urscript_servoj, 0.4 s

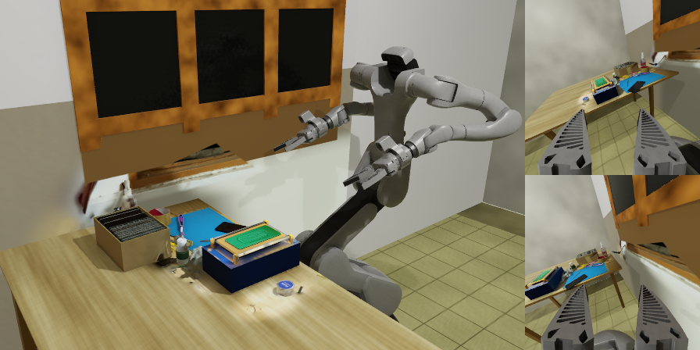R joints -155 -3 14 -166 33 -26 -8, 115 -260 184, 93 0 -36, -11 -95 -28, 119. L joints 160 22 -14 -168 -7 27 10, 110 247 189, 93 -3 -37, -14 -95 -27, 119. Base. Camera 1157 1494 808, -45 -83 -34, -88 48 0
servoj([-2.7087, -0.0542, 0.2399, -2.9043, 0.5807, -0.4502, -0.1458]) # right
rq_move(1) # right
servoj([2.7928, 0.3839, -0.2437, -2.9387, -0.1243, 0.4736, 0.1823]) # left
rq_move(2) # left
set_base([0.000, 0.000, 0.0000])

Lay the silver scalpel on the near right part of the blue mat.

rq_move(2) # right
set_base([0.019, 0.006, 0.0204])
